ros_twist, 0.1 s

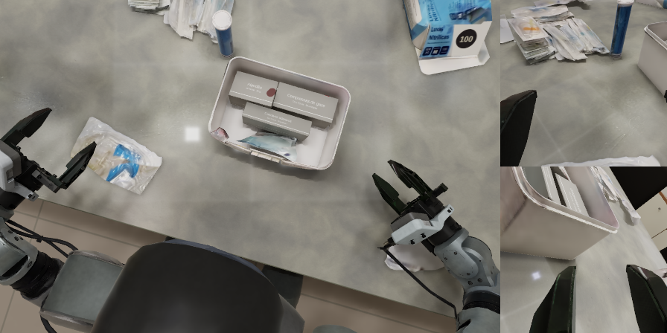R 257 -197 117, 53 82 -20, 69 -29 66, 30. L 158 288 172, 91 -32 -25, -32 -95 3, 82. Camera 157 4 695, 7 2 -100, 31 -95 0

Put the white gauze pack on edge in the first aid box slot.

right_twist: {linear: {x: -0.036, y: -0.048, z: -0.030}, angular: {x: -0.19, y: -0.12, z: -0.11}}
right_gripper: {position: 0.030}
left_twist: {linear: {x: 0.000, y: 0.000, z: 0.000}, angular: {x: 0.00, y: 0.00, z: 0.00}}
left_gripper: {position: 0.082}
